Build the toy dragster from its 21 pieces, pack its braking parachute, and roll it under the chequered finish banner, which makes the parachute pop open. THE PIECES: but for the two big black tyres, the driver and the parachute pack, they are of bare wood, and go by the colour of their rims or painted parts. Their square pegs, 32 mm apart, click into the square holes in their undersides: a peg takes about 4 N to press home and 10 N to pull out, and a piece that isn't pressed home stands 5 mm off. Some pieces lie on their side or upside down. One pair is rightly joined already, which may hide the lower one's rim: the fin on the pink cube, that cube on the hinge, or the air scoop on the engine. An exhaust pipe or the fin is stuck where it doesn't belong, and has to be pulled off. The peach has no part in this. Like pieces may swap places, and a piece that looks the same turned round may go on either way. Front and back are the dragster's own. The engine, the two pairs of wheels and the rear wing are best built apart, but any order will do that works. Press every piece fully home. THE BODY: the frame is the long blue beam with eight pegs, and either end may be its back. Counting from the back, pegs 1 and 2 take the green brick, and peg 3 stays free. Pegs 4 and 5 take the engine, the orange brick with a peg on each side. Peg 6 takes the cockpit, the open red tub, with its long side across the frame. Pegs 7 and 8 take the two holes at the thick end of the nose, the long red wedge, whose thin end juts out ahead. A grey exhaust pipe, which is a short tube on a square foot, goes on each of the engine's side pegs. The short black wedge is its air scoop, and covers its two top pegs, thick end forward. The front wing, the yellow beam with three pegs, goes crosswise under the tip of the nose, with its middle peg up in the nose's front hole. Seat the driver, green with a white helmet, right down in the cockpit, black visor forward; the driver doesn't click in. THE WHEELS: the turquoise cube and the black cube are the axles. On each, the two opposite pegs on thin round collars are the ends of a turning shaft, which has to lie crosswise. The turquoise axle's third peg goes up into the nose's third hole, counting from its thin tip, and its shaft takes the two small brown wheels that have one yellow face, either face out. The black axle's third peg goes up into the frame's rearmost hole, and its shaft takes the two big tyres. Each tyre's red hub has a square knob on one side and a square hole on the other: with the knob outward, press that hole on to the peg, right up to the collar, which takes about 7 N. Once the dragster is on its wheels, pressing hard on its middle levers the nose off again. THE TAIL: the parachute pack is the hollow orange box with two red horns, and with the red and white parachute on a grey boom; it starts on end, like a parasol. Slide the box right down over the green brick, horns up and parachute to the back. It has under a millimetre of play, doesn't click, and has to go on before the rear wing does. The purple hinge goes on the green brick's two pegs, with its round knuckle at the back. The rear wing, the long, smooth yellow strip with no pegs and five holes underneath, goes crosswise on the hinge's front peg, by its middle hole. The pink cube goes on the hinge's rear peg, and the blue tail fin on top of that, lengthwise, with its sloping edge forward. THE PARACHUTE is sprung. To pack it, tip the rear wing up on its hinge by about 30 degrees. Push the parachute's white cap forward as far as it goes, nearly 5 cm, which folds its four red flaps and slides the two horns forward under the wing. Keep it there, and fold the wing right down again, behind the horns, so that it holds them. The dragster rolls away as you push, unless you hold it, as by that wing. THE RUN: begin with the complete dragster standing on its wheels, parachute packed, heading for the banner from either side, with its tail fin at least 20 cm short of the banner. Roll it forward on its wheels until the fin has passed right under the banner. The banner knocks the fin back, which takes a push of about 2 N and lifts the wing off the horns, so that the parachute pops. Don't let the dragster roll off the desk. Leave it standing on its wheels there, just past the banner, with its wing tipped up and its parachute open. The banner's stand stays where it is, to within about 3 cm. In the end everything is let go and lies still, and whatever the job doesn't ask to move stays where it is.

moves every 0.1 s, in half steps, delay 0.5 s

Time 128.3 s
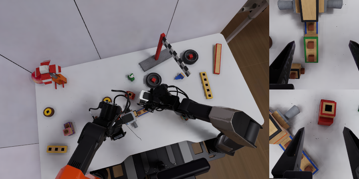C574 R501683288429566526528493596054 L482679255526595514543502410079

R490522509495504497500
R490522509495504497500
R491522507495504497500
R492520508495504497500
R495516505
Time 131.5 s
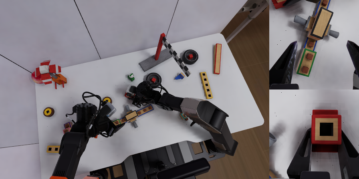C574 R489701295434571525536501593031 L480670262560573533569473433073

R499458498468514513490 L497484518505478472500
R499464498468514511490 L501490518503478474500
R499466496468512511490 L505490517502480477500
R499468496468512513490 L508498514501486483500
R499472496470512512490 L510502512501490487500
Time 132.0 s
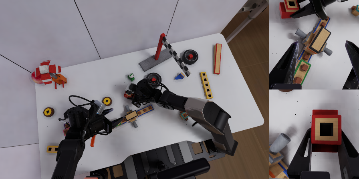C574 R489694293433572519539512592031 L479665267568556547573456448068

R501472496470514511490 L508504506500496494500
R500472494468512511490 L504502501
R498472494468512513490
R499474496468514511490
R498474494468512511490
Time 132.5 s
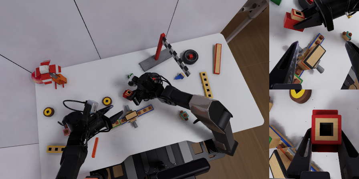C574 R488688291428569506546542578031 L479663271568542560571441461068

R498474492470512512490
R498474494470512512490
R502476491468512513490
R500476494468512513490
R502478493470512511490
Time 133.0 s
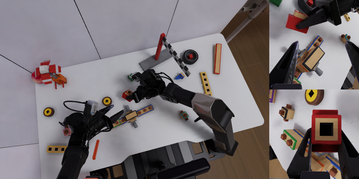C574 R487683289422562494550567556031 L480663272568540561570440461068

R500476492470512511490
R500476492468512511490
R500478492468512513490
R502480491470512512490
R501480487470512511490
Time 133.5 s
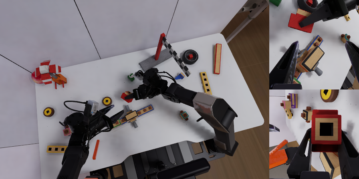C574 R486679286416552487547584527031 L480663272568540561570440461068

R500478484468510511490
R497476482468510513490
R498480484470510512490
R498482484470510511490
R498482484470512511490
